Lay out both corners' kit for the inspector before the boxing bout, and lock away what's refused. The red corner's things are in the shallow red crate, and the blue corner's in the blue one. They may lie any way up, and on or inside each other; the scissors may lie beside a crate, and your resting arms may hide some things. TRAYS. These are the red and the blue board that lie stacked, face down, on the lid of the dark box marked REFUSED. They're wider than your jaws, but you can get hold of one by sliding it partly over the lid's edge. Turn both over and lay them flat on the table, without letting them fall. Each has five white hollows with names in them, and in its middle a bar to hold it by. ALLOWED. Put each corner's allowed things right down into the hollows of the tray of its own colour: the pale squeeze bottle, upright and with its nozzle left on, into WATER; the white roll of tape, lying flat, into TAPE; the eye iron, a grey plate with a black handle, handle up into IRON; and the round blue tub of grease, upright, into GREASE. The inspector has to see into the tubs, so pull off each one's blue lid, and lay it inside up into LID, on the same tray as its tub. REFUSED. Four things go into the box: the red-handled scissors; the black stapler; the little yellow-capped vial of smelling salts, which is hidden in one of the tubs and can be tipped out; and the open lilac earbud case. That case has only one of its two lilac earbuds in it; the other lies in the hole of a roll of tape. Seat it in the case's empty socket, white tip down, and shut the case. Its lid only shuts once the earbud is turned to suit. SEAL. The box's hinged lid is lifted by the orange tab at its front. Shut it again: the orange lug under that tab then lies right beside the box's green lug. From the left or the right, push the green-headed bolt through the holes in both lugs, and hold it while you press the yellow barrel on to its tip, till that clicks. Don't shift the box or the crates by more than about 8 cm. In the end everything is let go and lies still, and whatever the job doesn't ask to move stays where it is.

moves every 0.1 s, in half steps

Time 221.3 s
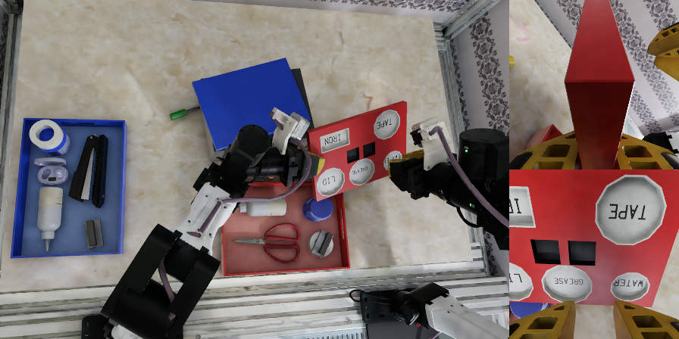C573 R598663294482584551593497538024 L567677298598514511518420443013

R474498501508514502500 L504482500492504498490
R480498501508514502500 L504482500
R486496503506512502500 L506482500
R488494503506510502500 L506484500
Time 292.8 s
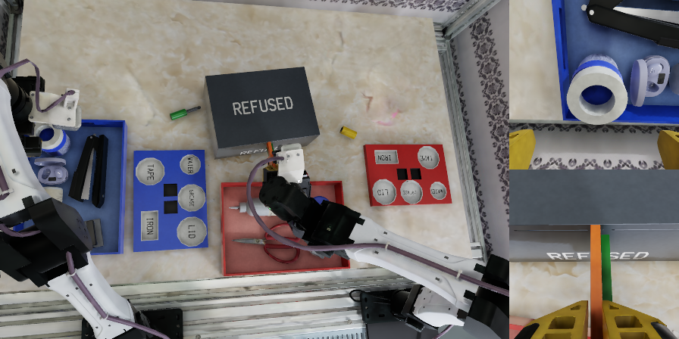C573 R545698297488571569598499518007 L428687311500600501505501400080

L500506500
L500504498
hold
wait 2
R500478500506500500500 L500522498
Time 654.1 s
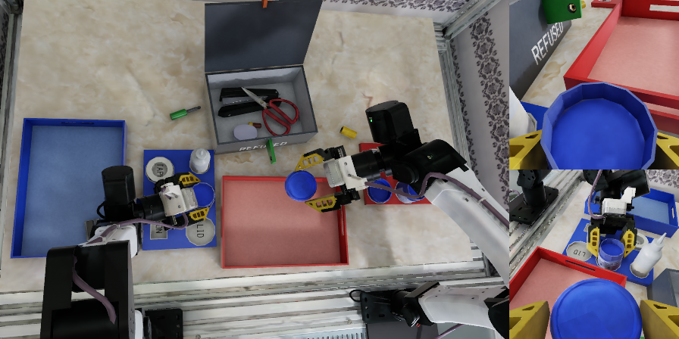C573 R552670281413544478469486594059 L509709283590532530530502405057

L502496496496502506490
L498496494
L498494494
L498494494
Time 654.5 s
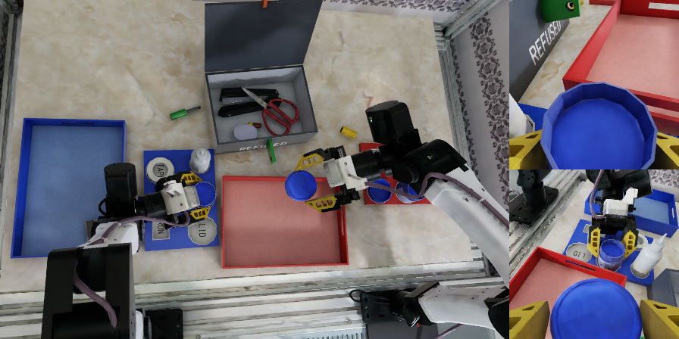C573 R552670281413544478469486594059 L510709283590534528530502404057

L498494494
L498494494
L498494494
L498494494
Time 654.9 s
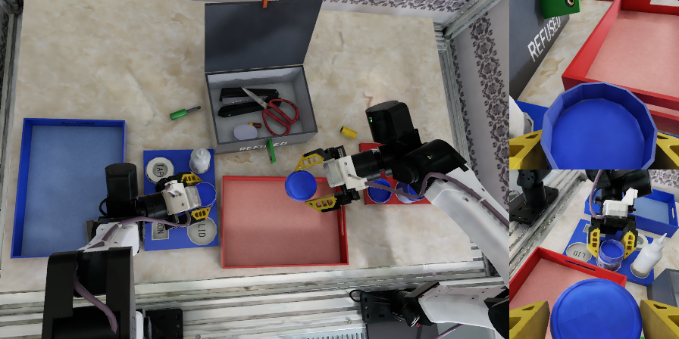C573 R552670281413544478469486594059 L510710283589536529530501405057

L496494496
L500488498506500494490
L500488498506502494490
L502488498506502494490
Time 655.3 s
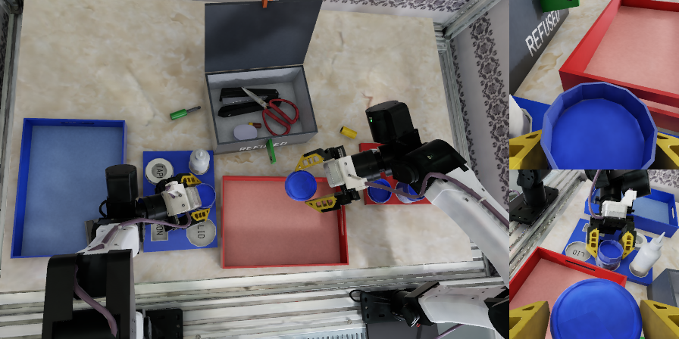C573 R552670281413544478469486594059 L509711282588538529531500405057

L502488500504502494490
L502488500504502494490
L502488500504502494490
L502488502504502494490
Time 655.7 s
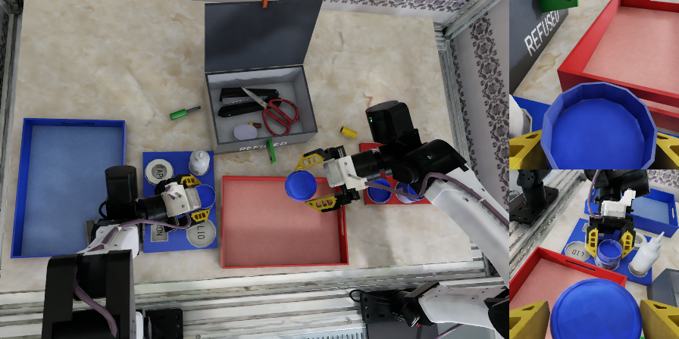C573 R552670281413544478469486594059 L509711282588537529531500405057

L502488502504502496490
L504488504504502496490
L504490504504502496490
L502494504504502496490
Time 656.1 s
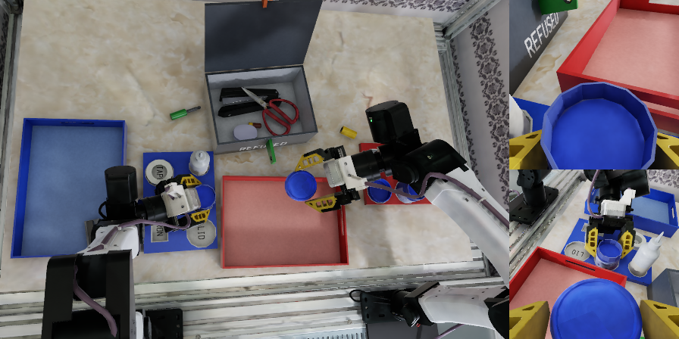C573 R552670281413544478469486594059 L510710282589536529531500405057

L502500504
L498508504
L496514504
L496516502
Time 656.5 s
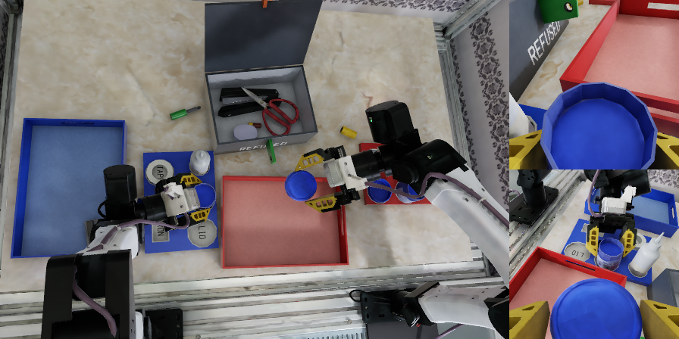C573 R552670281413544478469486594059 L510709282590534529530502405057

L498518500
L498518500498498502516
L498518498498498502516
L498518498496498502515
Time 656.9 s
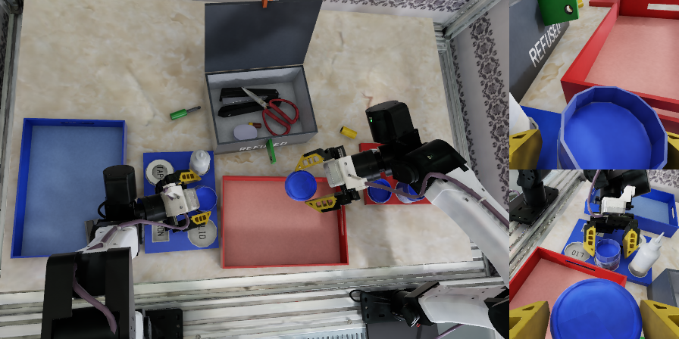C573 R552670281413544478469486594059 L510709282590533529530503405071

L498518498494498504500
L498514500494498504500
L498512500
L488498497
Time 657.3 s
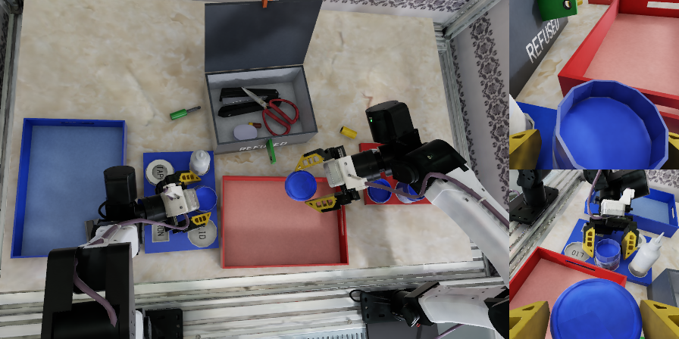C573 R552670281413544478469486594059 L510710282590533529530502405072

L478484495
L468470491
L464456488
L469452487
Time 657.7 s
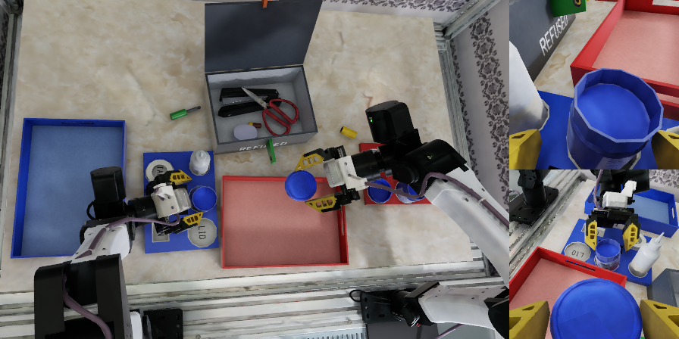C573 R552670281413544478469486594059 L504708282588535532533502406072

L475454481
L489464479498506498500
L499472482498506496500
L505476486498506496500
